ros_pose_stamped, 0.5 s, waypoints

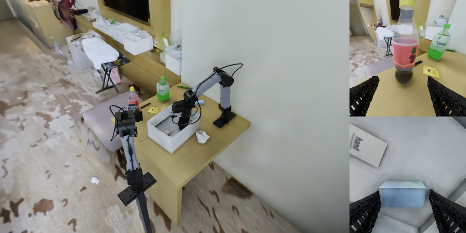R 137 -89 60, 15 8 -99, 56 -83 2, 86. L 428 116 121, 77 -62 -15, -63 -78 0, 93. Camera -546 628 1040, 54 -51 -67, -68 -73 0
right_pose: {position: {x: 0.1375, y: -0.0886, z: 0.0602}, orientation: {x: -0.952, y: -0.295, z: -0.085, w: 0.016}}
right_gripper: {position: 0.0859}
left_pose: {position: {x: 0.4277, y: 0.1163, z: 0.1211}, orientation: {x: 0.714, y: -0.252, z: 0.617, w: 0.216}}
left_gripper: {position: 0.0934}

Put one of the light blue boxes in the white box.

right_pose: {position: {x: 0.1389, y: -0.0827, z: 0.0587}, orientation: {x: -0.952, y: -0.293, z: -0.089, w: 0.024}}
right_gripper: {position: 0.0752}
left_gripper: {position: 0.0940}
